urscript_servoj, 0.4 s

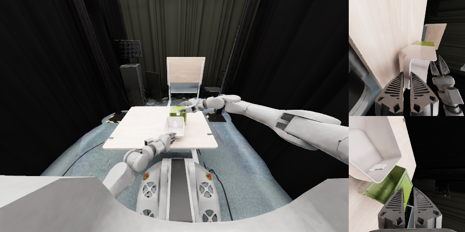R joints -26 -43 -66 -74 -24 20 22, 493 -17 154, 60 66 -46, 31 34 89, 34. L joints 103 27 20 -124 -119 -5 27, 271 22 54, 79 -48 -37, 42 -1 91, 21. Base. Camera -238 24 554, 84 0 -55, 0 -100 0
servoj([-0.4574, -0.7421, -1.1531, -1.2865, -0.4243, 0.3557, 0.3757]) # right
rq_move(182) # right
servoj([1.7900, 0.4795, 0.3461, -2.1676, -2.0742, -0.0901, 0.4769]) # left
rq_move(210) # left
set_base([0.000, 0.000, 0.0000])

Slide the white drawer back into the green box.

servoj([-0.4557, -0.7408, -1.1567, -1.2832, -0.4254, 0.3572, 0.3832]) # right
rq_move(179) # right
servoj([1.7854, 0.4444, 0.3549, -2.1585, -2.0424, -0.0883, 0.4881]) # left
rq_move(255) # left
set_base([0.000, 0.000, 0.0007])
